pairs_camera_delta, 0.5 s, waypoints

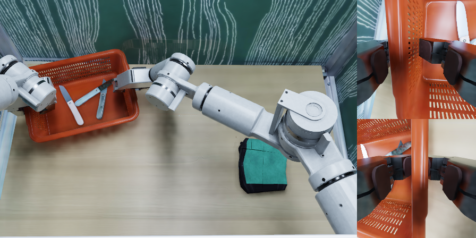R -187 -108 1312, -44 5 90, 90 -6 44, 16. L -473 -29 1277, -20 19 96, 96 -17 23, 15. Camera 1216, 0 -40 -92

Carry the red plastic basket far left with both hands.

R: position x=-2 y=+3 z=+1 rotation rx=-0.2 ry=-0.3 rz=+0.1 grip=+57 | L: position x=-1 y=+3 z=+2 rotation rx=-0.2 ry=-0.1 rz=+0.1 grip=+58
